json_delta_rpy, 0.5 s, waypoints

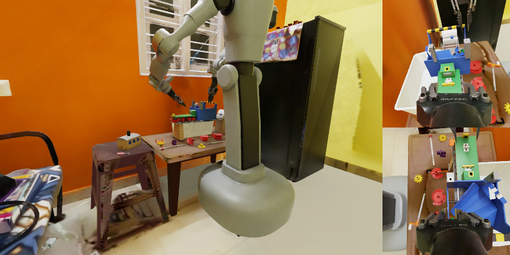R 313 -15 302, 0 29 -96, 100 -4 -1, 20. L 377 193 281, 10 -76 -64, -99 1 -16, 59. Camera -814 885 450, 81 -53 -25, -54 -84 1

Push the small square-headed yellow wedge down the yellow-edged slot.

{"right": {"position": {"x": 99.0, "y": -75.4, "z": 166.6}, "rotation": {"roll": 15.8, "pitch": 0.8, "yaw": -20.3}, "grip": 0.32}, "left": {"position": {"x": -0.2, "y": -0.1, "z": 0.0}, "rotation": {"roll": 0.0, "pitch": 0.0, "yaw": 0.1}, "grip": 0.59}}
